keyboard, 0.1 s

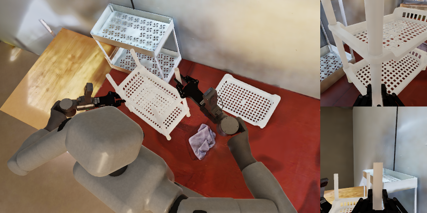R -112 892 562, -65 -29 70, 73 1 68, 18. L -413 1109 620, 95 26 18, 19 0 -98, 17. Camera 1240, -18 88 44, 98 20 0

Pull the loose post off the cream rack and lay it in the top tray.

R> r6 x7 L> x8
